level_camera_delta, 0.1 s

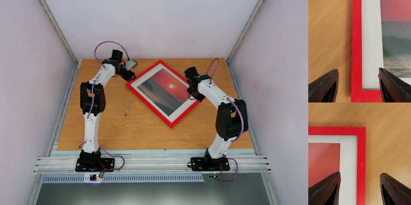R 272 831 549, 35 88 33, 69 0 -73, 51. L -142 868 727, 44 81 38, 69 -4 -72, 51. Camera 948, 1 86 51, 100 -1 0

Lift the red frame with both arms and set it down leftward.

R504507497497501498501 L502475501504501496501
